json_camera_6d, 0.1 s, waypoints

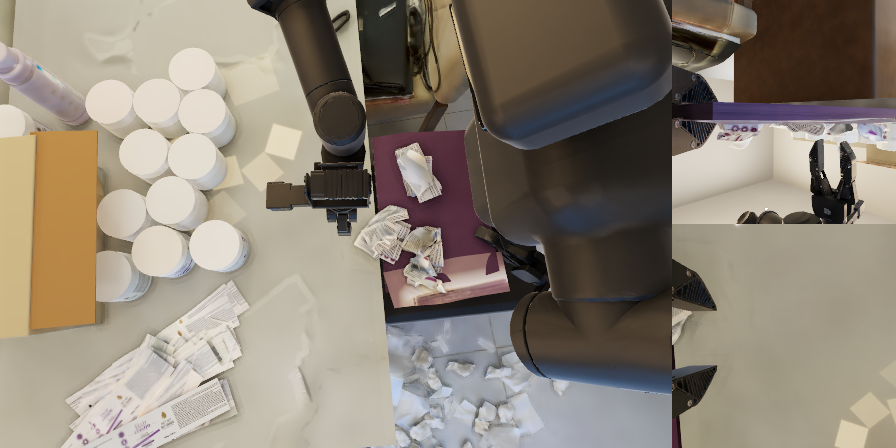R 19 -26 841, 7 17 98, 0 -99 17, 51. L 328 23 901, -83 -56 10, 0 -17 -99, 10. Camera 880, 0 -17 -99
{"right": {"position": [0.019, -0.026, 0.841], "rotation": [-0.998, 0.007, 0.066, 0.004, -0.986, 0.166], "gripper": 0.051}, "left": {"position": [0.328, 0.023, 0.901], "rotation": [-0.565, 0.813, -0.140, 0.000, -0.170, -0.985], "gripper": 0.010}}

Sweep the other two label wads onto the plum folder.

{"right": {"position": [0.011, -0.010, 0.841], "rotation": [-0.999, 0.002, 0.039, 0.005, -0.985, 0.171], "gripper": 0.036}, "left": {"position": [0.328, 0.023, 0.901], "rotation": [-0.565, 0.813, -0.140, 0.002, -0.168, -0.986], "gripper": 0.000}}
